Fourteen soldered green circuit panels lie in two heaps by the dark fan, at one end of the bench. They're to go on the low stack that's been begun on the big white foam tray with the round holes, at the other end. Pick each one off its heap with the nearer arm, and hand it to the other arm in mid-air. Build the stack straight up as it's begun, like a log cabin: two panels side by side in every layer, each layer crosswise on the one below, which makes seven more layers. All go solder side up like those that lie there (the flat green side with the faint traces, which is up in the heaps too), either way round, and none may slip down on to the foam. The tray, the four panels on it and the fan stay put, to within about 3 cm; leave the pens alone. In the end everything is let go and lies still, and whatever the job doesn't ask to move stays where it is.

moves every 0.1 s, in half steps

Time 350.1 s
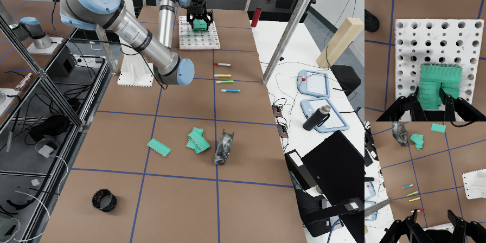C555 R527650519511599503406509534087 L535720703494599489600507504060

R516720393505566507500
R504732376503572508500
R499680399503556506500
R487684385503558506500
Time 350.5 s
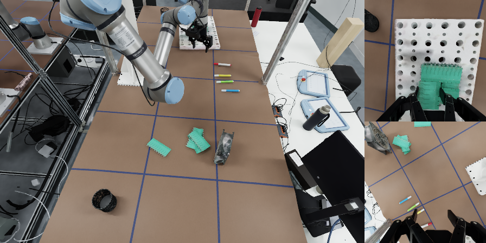C555 R529675507509600502419506558087 L535720703494599489600507504060

R476688368503562506500
R461706342501570506500
R465664370501558504500
R452668351501562506500
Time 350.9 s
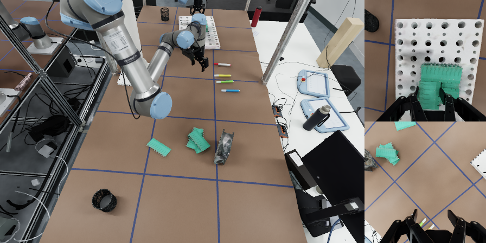C555 R525697491507600501436504577087 L535720703494599489600507504060

R438668333501566506500
R418676307501574506500
R431638342501560504500
R416634325501564504500
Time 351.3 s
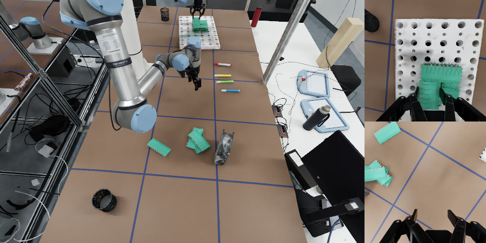C555 R518717471505600500459502591087 L535720703494599489600507504060

R402626311499566504500
R385624289499574504500
R405596329499558504500
R393586318499562504500
